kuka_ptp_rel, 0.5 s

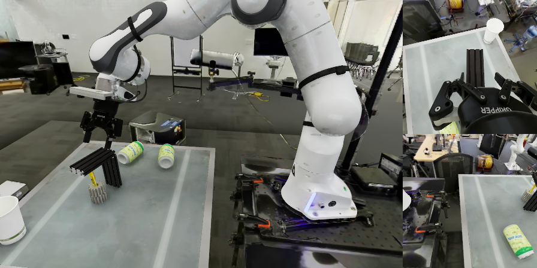R joints -19 32 13 -98 32 129 76, 697 3 188, 16 50 -85, 96 -28 2, 88. Camera 287 593 573, 9 -88 -47, -99 -11 1

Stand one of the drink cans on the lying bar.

PTP_REL {A1 -0.92, A2 1.95, A3 -3.33, A4 2.98, A5 -3.87, A6 -2.22, A7 -0.87}
GRIP(87.5)
